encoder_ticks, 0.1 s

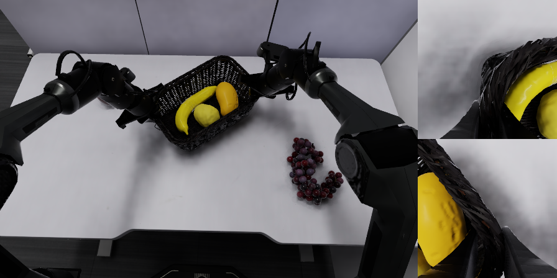R joints 18 126 -99 11 46 11, 499 -134 86, 37 24 -90, -1 -97 -26, 18. L joints -18 109 -77 -10 47 -48, 410 139 84, 22 -23 -95, 59 -74 31, 12. Camera 24 -22 693, 47 2 -88, 4 -100 0
2252,3481,925,2178,2567,2171,18,1839,3286,1169,1937,2582,1503,12

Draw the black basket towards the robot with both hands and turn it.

2274,3386,1100,2142,2474,2302,0,1859,3285,1167,1902,2609,1619,0
